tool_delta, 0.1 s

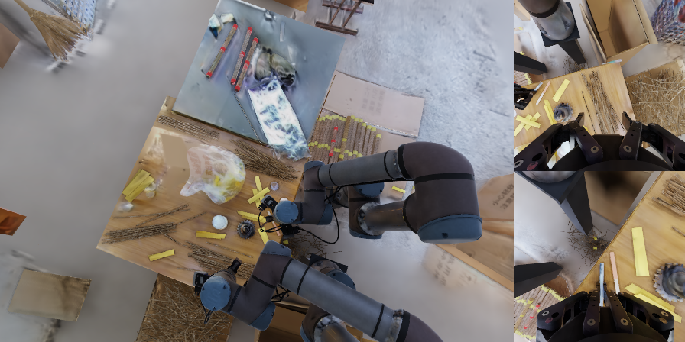R 94 1192 62, 0 100 0, -97 0 -25, 8. L -107 1028 -155, 0 100 0, -58 0 -81, 78. Camera 1631, 0 98 22, 100 0 0

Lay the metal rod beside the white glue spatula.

R500500500500500500514 L500500500500500500499
